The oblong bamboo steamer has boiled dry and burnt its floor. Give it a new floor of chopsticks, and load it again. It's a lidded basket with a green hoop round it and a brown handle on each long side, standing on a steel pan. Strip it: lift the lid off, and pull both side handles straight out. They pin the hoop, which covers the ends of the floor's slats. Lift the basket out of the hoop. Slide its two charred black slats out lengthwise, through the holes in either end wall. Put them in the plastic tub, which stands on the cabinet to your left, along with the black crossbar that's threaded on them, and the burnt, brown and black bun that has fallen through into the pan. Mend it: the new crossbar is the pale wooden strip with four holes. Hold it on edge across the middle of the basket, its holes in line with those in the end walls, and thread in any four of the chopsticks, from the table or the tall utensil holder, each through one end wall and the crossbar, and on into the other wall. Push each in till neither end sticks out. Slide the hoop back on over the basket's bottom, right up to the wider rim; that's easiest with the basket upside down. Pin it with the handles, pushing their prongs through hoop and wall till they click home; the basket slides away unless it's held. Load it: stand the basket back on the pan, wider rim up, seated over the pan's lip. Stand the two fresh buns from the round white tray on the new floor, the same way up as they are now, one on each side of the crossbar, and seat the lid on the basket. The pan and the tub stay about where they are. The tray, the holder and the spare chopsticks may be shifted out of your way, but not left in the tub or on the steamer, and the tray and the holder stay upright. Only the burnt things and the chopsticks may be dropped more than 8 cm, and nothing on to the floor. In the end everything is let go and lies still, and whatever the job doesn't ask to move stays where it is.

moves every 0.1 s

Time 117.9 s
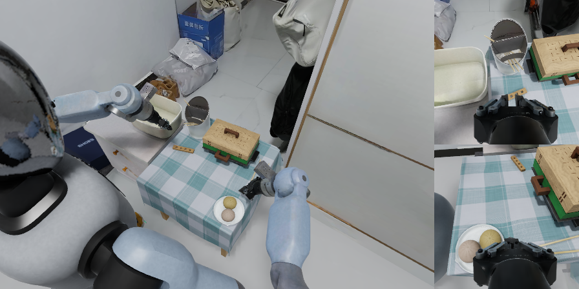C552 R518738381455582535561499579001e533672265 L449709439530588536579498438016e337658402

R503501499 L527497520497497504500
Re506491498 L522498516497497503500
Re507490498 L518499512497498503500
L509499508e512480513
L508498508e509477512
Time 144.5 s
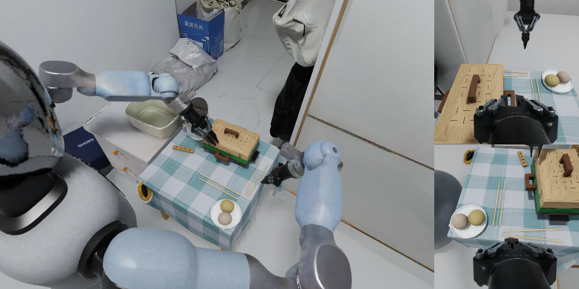C552 R538725382455587522543499590001e545649279 L497715424563569464451499413018e371635418

L519482530505499508500
L512489520504499504500e518496500
L510491519503499503500e515499499
L510493517502498505500
L514489518503498504500
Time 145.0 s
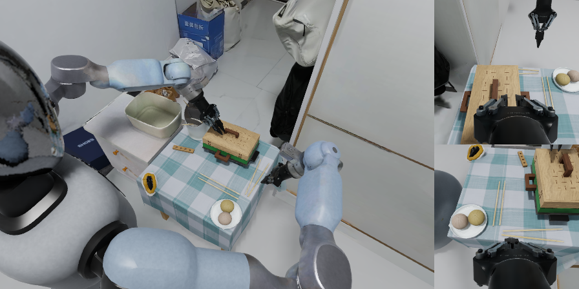C552 R538725382455587522543499590001e545649279 L502711433556576468452499412018e382631418

L508492512
L505496511502499502500
L504497510502500503500
L507494509502500502500
L505496510502499502500
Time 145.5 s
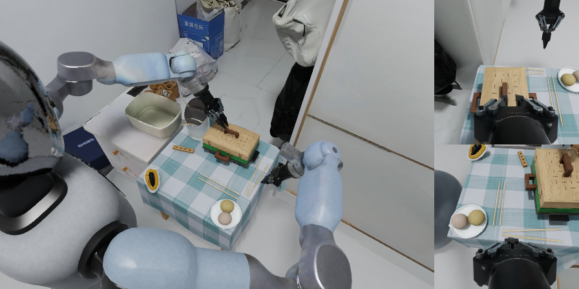C552 R538725382455587522543499590001e545649279 L506707438553580471453500412018e389628418

L503498508
L504497506501500502500
L503497506
L504497506501499501500
L503498507501499501500
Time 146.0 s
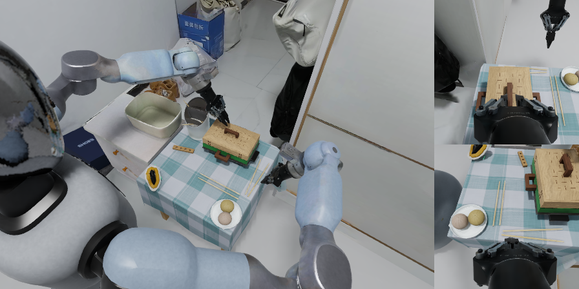C552 R538725382455587522543499590001e545649279 L507706440552581472454499411018e392626417

L502499503
L502499502
hold
hold
hold
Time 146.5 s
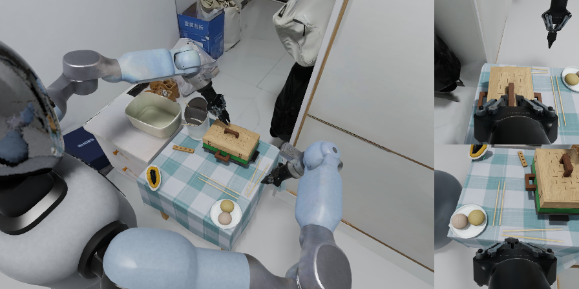C552 R538725382455587522543499590001e545649279 L508705441551582473454499411018e394626417

hold
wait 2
L504508497500500500522
L508516494500500500522
L506515494500500501515
L504514495
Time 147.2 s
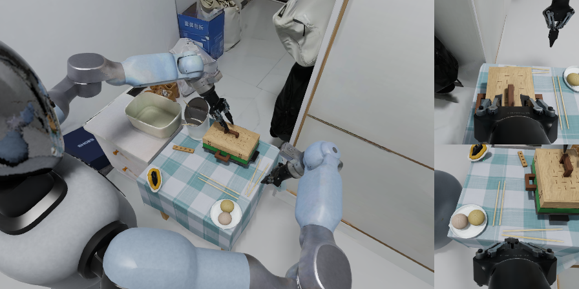C552 R538725382455587522543499590001e545649279 L510709440551582473453500412039e396628416

L505513498
L505515495
L503511497
L501509499
L500509500
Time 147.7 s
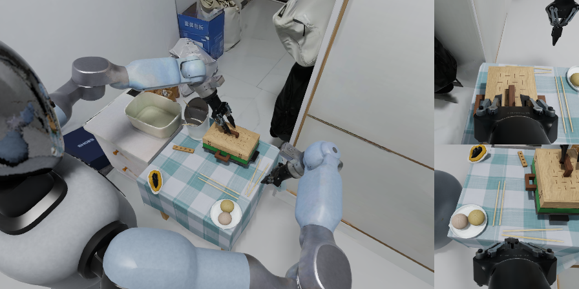C552 R538725382455587522543499590001e545649279 L513713439551582473454500411039e398630415

L500510499
L500509499
L500509499
L500509499e500510499
L499507499e499509499
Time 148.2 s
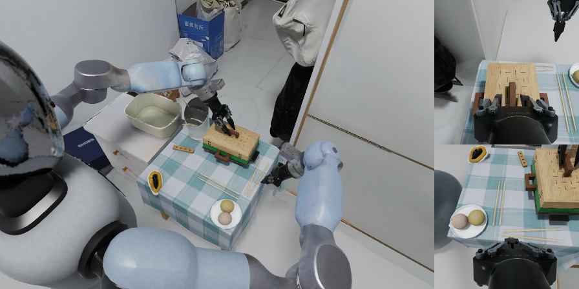C552 R538725382455587522543499590001e545649279 L513717439550582474454500411039e399633415

L501503498
hold
hold
L500502498
L500502498
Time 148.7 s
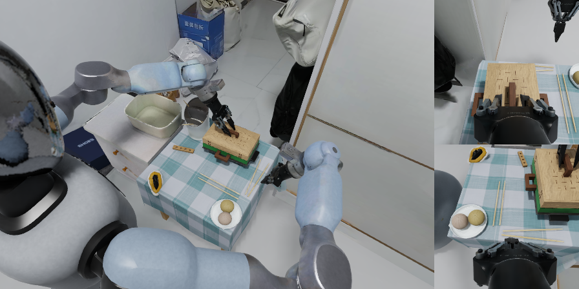C552 R538725382455587522543499590001e545649279 L513717439551582474454500411039e399634414

hold
hold
hold
L500501499500500500461
L500500500500500500461
L499500500500500500473
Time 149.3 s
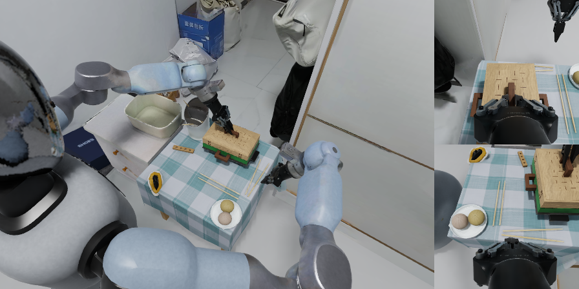C552 R538725382455587522543499590001e545649279 L513718438551582473454500411014e399634415

L499500500500500500488
L499500500500500500487
L499500501500500500487
L498486500
L497472499
L489467494
L483470488
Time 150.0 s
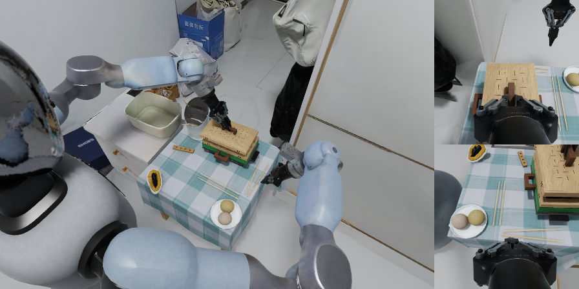C552 R538725382455587522543499590001e545649279 L509710437550582474455499411014e392630417

L476477483
L477478480
L477478481
L476479482
L474480484
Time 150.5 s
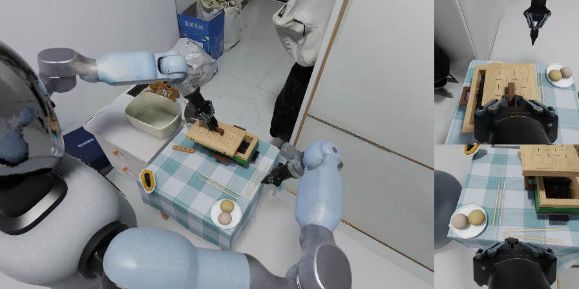C552 R538725382455587522543499590001e545649279 L495702429550582474454499411014e374625419

L473481485
L471483488
L470485490
L469488494500501499490
L469490496
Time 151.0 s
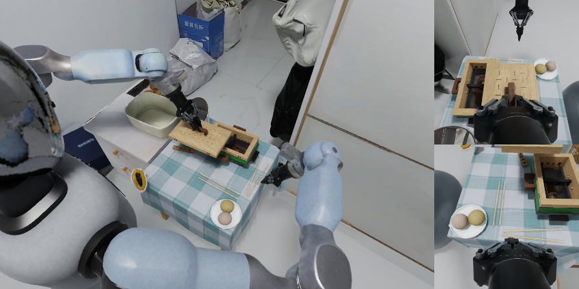C552 R538725382455587522543499590001e545649279 L479697424550582473454499411014e356622418

L467493499
L467494500
L467495501
L467496501
L466497502500501499490
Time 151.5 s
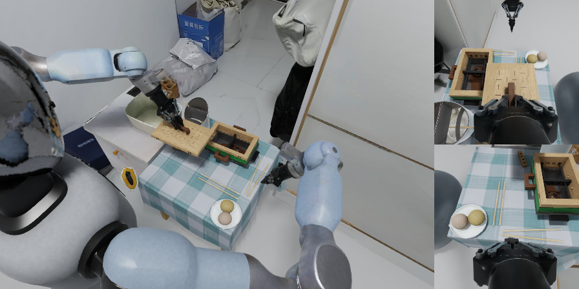C552 R538725382455587522543499590001e545649279 L461696424550582473453499412014e340621413

L467496502
L467496503
L467497503
L467497503
L467497502
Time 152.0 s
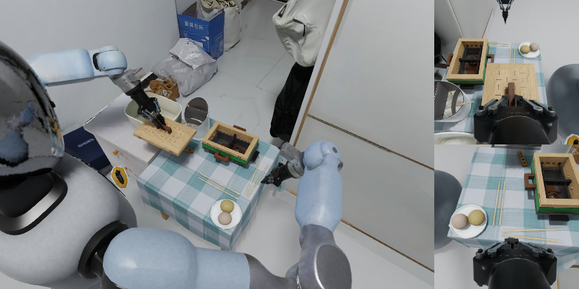C552 R538725382455587522543499590001e545649279 L443696426550582472453499412014e327620406

L467497503
L467498504501501500490
L467501505
L468503505
L468507507
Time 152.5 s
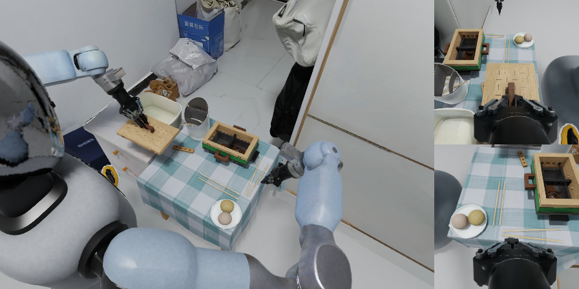C552 R538725382455587522543499590001e545649279 L426698428550582473452500412014e316620398

L469510508
L470514510
L471517511
L473520512
L474522513
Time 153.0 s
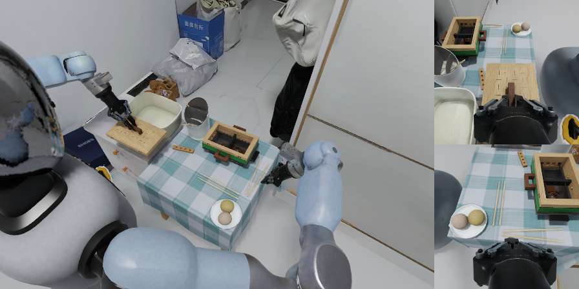C552 R538725382455587522543499590001e545649279 L412706432550582472451500413014e311621393

L477524514
L479525514499500500490e501509501
L481526515e503510503
L483526515
L483527516
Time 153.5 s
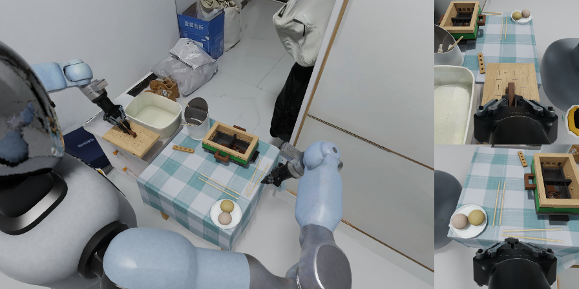C552 R538725382455587522543499590001e545649279 L403718438550582471451500413014e312624394

L483528516
L483527515
L485524513
L489517510
L493514507
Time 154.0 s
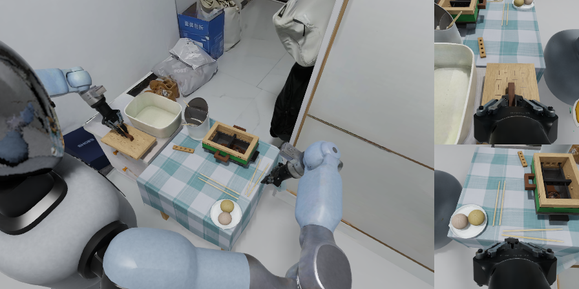C552 R538725382455587522543499590001e545649279 L395731445550582471451499413014e316628398

L495513506
L495512505
L496510505
L498507504
L498506503
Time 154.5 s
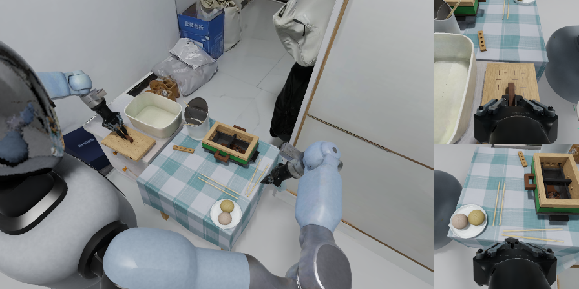C552 R538725382455587522543499590001e545649279 L393736446550582471451499413014e318630399

L499503502
L500503502
L501504502
L501505501
L500505501
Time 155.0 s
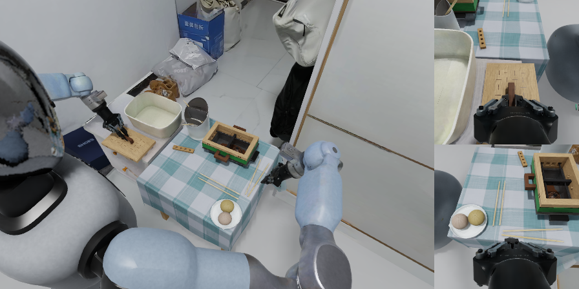C552 R538725382455587522543499590001e545649279 L393739447550582472451499413014e319631400

L501502501
hold
Le498504498
Le498504498
hold
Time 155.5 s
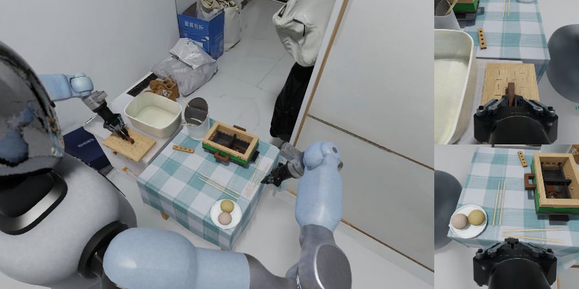C552 R538725382455587522543499590001e545649279 L393739447550582472451500413014e319632400

hold
hold
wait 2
R500500500500500500540 L499500500500500500514
R500500500500500500540 L499500500500500500509
R500500500500500500540 L499500500500500500507
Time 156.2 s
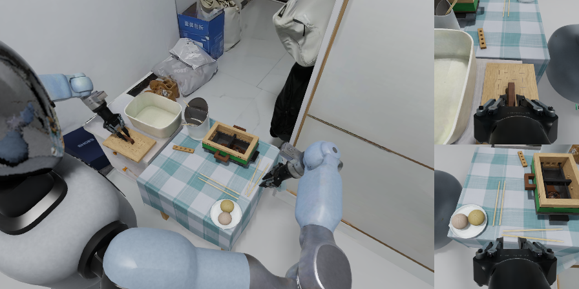C552 R538725382455587522543499590037e545649279 L393739447550582472451499413022e319632400

R500500500500499500540
R500500500500499500533
R500500500500500500520
R500500500500500500507
hold
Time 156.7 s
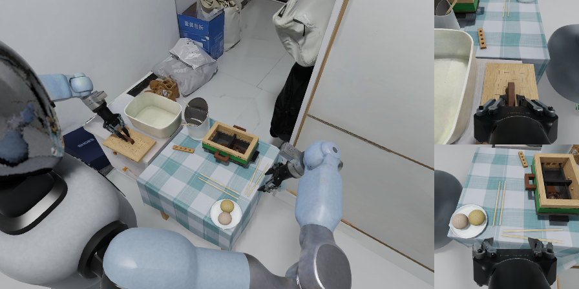C552 R538725382455587522543499590075e545649281 L393739447550582472451500413022e319632399

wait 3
R498496512501494495500 L500486500
R496492524503488490500 L501472500
R491488533505485488500 L515469499
R493489529504486488500e502485527 L526476496
R493489529504486488500e502482527 L533486491500501498500
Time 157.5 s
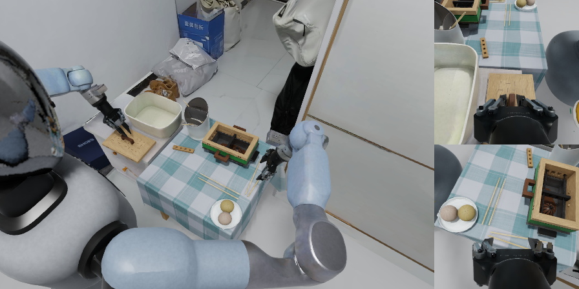C552 R535721395467593519522488597075e545646291 L398729445550582472452499412022e317629398

R495489530504485488500 L536493491
R493490530504485488500 L538497489
R494490529504486488500 L538496489500501498500
R494491529504486488500e497483526 L537496490e509510505
R494492530504485488500e496481527 L537496490500500498500e510511506
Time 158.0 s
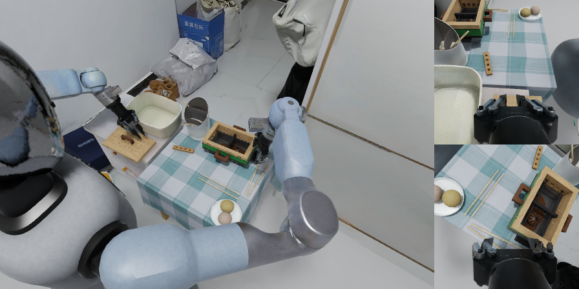C552 R532717410483597520491479597075e544640305 L415728441552581472452500412022e321631401

R496494529504485488500 L538497488
R496495529504486488500 L536498487
R495497529503486488500 L536497488499501499500
R494498530504486488500 L537496489
R495500530504486488500e491488522 L537496491500500498500
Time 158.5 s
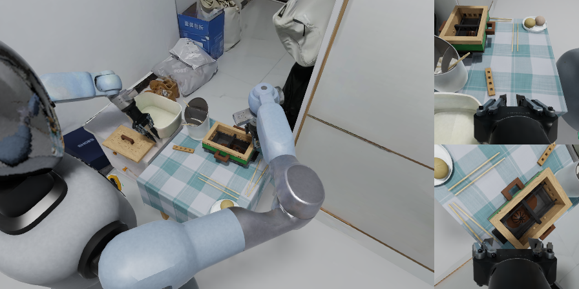C552 R529715425499597524461477589075e539636317 L432728436553580471453499412022e328634405

R495501528503486489500e490489522 L537495490e515512506
R496501529504486488500 L536497489499501498500e516514506
R496503529504487488500 L537497487
R494506527503486488500 L535499490
R494506529504486488500 L535497491
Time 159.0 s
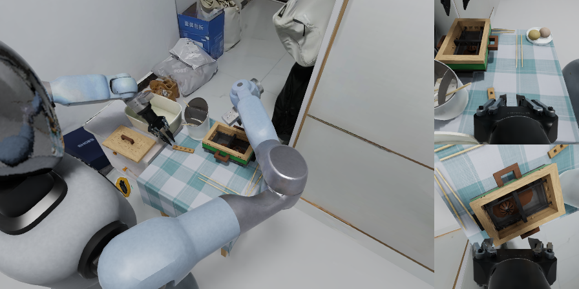C552 R526717441513593533435483574075e533633328 L450727431554578470452499412022e336639409

R496507528504486488500 L536496491500500498500
R495508528503486489500 L536495492e519512505
R495508528503486489500 L534497491
R496507529504487488500 L535498489499499499500
R496508528503487488500 L535498490
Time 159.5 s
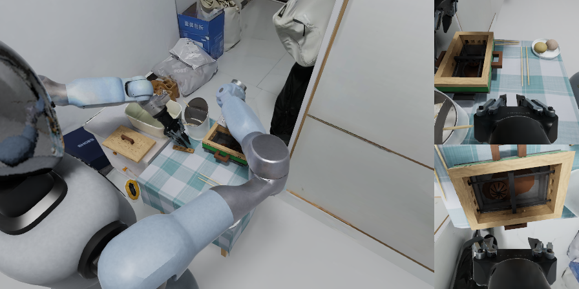C552 R523720454522587544417493555075e527634336 L466725427556577470453500412022e345643412

R495508528503486488500 L534498491500500499500
R499505515502492493500 L535497491500500498500
R502502502 L535497492e524513502
R503500499 L535497491499500499500e525514501
R502500500 L535498489
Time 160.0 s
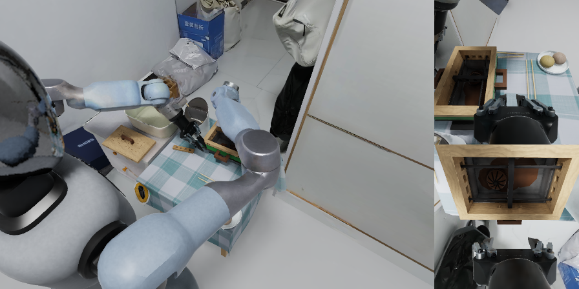C552 R521722461525584549410500545075e523634340 L485725421558576469453499412022e358649413

R502500500 L531499492
L527498494500499499500
L522497497
L513497498
L511498498
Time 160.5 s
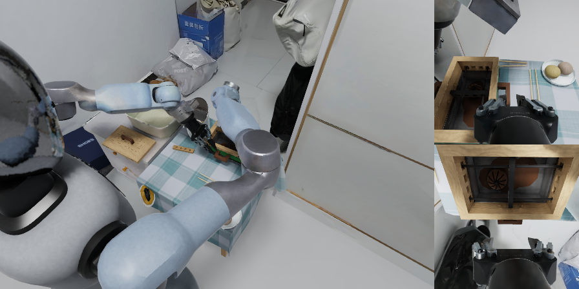C552 R522722461525584549411501545075e523634340 L495725418558575469454499411022e367651414

L512498499
L513497498500500499500
L511497499
L509497500
L508497499
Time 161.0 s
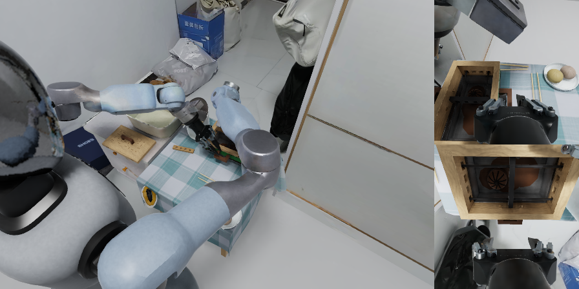C552 R522722461525584549411501545075e523634340 L499725417559575469454499411022e370652414

L508497500
L509497499
Re500494502 L508497499
Re500494502 L505497500
L503497501
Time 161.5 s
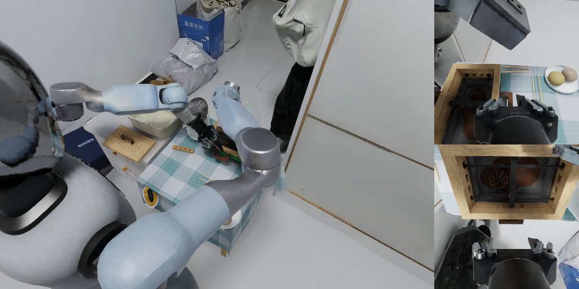C552 R522722461525584549410501545075e523632341 L501724417559575469454499411022e373652414

L502497501
L502497501
L502498500
L502499500
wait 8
R500512500 L499508500
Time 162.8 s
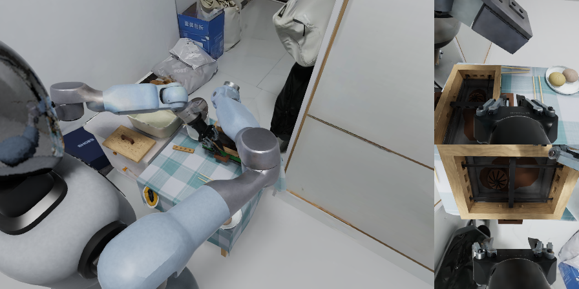C552 R522722462525583549410500545075e523633341 L502724417559575469454500411022e373652414

R500521500 L498516500
R501520498 L497517498
R502515498 L497515497
R502512500 L498512498
R501514499 L498512498
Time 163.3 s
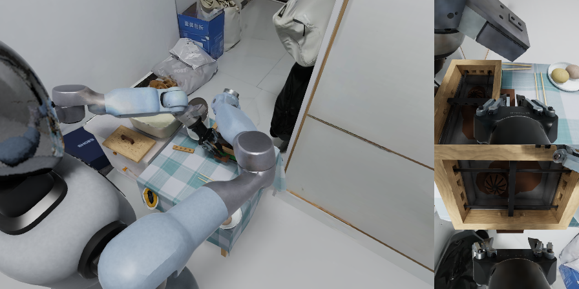C552 R522730462525584549410500545075e521636342 L502729417559574469454500411022e374654413

R501511499 L498511498
R502507499 L498507498
R501506499 L498507498
R500506499 L498507498
R500507499 L498509498
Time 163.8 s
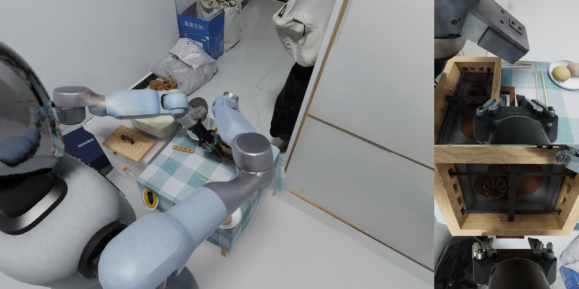C552 R521734461525584549411500545075e520638342 L502732417559574469454500411022e374655412

R501507498 L498509498
R501507498 L498508498
R501505499 L499506498
R501503499 L499504498
Re499506499 L499504498
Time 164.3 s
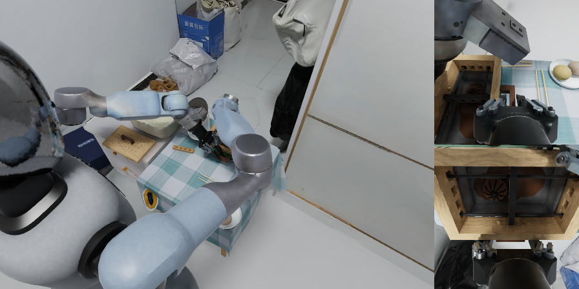C552 R521736461525583549410501545075e519639342 L502733417559574469454500411022e374656412

L498504498
R501501499 L498504498
R501501498 L498503499
R501501498 L498503499
R501501499 L498503499
R501501499 L498503499
R501501499 L498503499
L498503499
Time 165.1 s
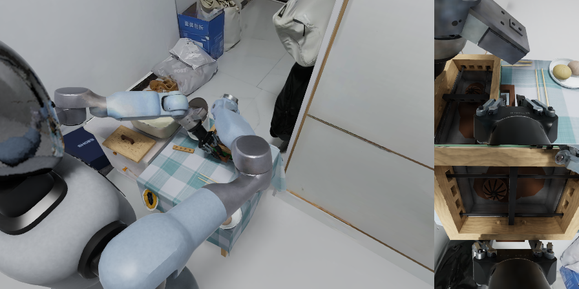C552 R521736461525583549411501545075e519640342 L501734417559575469454500411022e374656412

L499502499
hold
hold
hold
R501501499500501500460 L500500500500500499478
R501501499500501500460 L500500500500500499478
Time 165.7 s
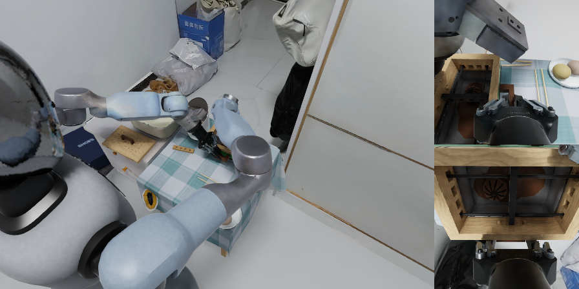C552 R522736461525583549411501545063e519641342 L501734417559574469454500411012e374656412

R500501499500500500460 L499500500500500500488
R500501499500500500460 L500500500500500500490
R500501499500500500460 L500500500500500500490
R500501499500500500460 L500500500500500500490
R501500501 L499500498
R502500503 L497500496
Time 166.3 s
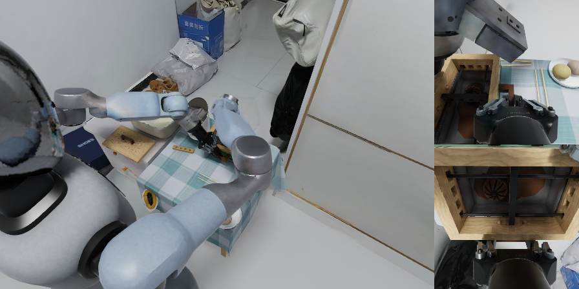C552 R522736461525584549411501545061e519641342 L501734417560574469454500411011e374656412

R503500506 L496500494
R505500508 L495501491
R505500508 L495501490
R505500508 L496500490
R504500506 L496500492
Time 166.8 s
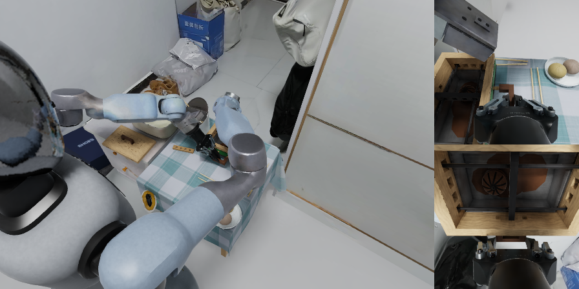C552 R523736464525584549411500545061e516641344 L499735414559574469454500411011e371657412

R504499506 L498498493
R504498507 L498498494
R504498507 L498498493
R503498505 L498498496
R502499502 L500498498
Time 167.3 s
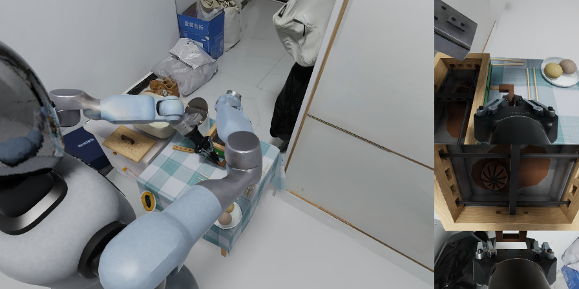C552 R525736467525584549411501545061e514641346 L498735411559574469453500412011e369657411

L501498499
L501498499
R500499502 L501498499
R500499502
R500499501
hold
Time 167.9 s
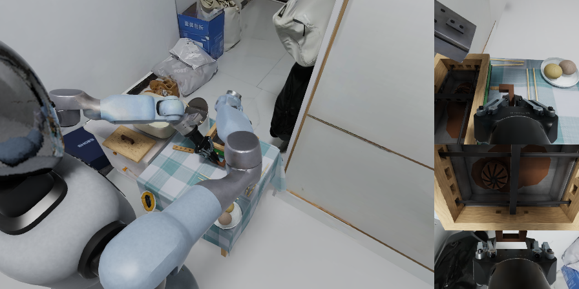C552 R525736467525584549411501545061e514641346 L498734411559574469453500411011e368657411

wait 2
R499484500 L486502496
R499470500 L472505492
R497464498 L465508489
R493468492 L467507486
R486483481 L467506486
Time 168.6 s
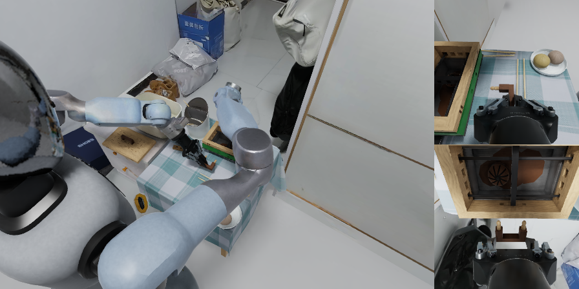C552 R524726464526584548411502546061e519636343 L486736408560574469454500411011e357656410

R481492475500498501490 L467506486
R477499471 L467507486500502500490
R478498472501498501490 L467507486
R478498471 L466507487
R479499469500498500490 L466507487e471499488
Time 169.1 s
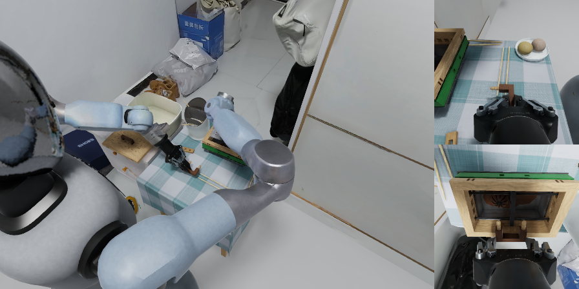C552 R516723448525583549410501544061e530634332 L467740402559574469453500412011e340654406

R477500470 L466507486e472499487
R478500470500498501490e512508480 L467506486
R479501468e512509479 L468505488499502500490
R479500469500498501490 L467506488
R478499471 L466507488
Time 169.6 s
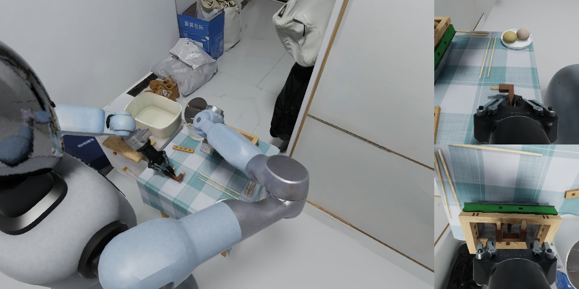C552 R506724433524584550409501542061e536637323 L450743397559574467452500412011e327650399

R481499470500498500490 L465508486
R481503469 L469510487
R481504469500498501490e507510483 L472514488
R481507469e506512483 L484515493e492504492
R482507470500499501490 L494514496e499509495
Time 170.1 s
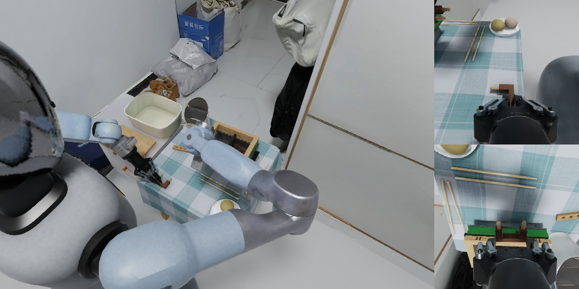C552 R499725419522584550408501540061e540639316 L437748392558574467451499413011e318647394

R481509471 L501507500
R482512470500498500490 L500503500
R483516470 L500502500
R484517471 L500502500
R484518472499499500490
